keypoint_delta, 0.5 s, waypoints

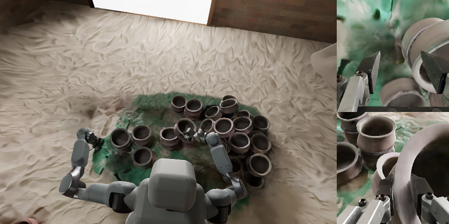R 122 1281 651, -74 54 40, 44 -8 90, 20. L -538 1357 576, 7 99 15, 28 -16 95, 51. Camera 1626, 1 83 56, 100 -1 0

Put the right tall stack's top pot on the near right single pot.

R414456465505503495481503462 L500500500501499504499501495
